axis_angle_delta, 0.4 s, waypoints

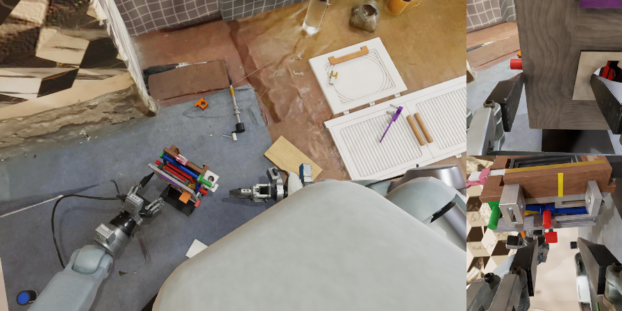R 268 -84 149, 52 85 3, -1 4 -100, 39. L 410 77 170, 43 -87 -25, -90 -44 0, 60. Camera 98 18 1202, 25 -15 -96, -52 -85 0

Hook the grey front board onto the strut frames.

right position: 0.0 0.0 0.0; rotation: 0.13 0.76 0.63 0.1; gripper: 3.9
left position: -0.1 0.0 -0.9; rotation: -0.26 0.15 -0.95 0.1; gripper: 4.8
